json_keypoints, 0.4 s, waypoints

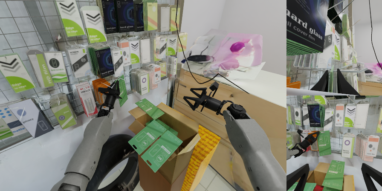R 711 -174 1383, 59 79 14, 80 -60 0, 89. L 856 225 1387, 72 -27 64, -41 -91 8, 14. Base. Camera 151 59 1737, 84 1 -54, -1 -100 -2
{"right": {"points": [640.0, -269.1, 1366.5, 667.4, -141.1, 1382.7, 754.8, -206.5, 1383.3]}, "left": {"points": [769.0, 257.9, 1311.0, 848.5, 209.6, 1388.6, 862.7, 240.8, 1385.9]}, "base": [0.0, 0.0, 0.000]}

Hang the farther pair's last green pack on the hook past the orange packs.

{"right": {"points": [639.9, -269.3, 1366.6, 667.7, -141.6, 1382.7, 754.5, -206.6, 1383.2]}, "left": {"points": [755.7, 258.2, 1303.2, 833.9, 208.0, 1381.2, 849.1, 240.7, 1378.7]}}
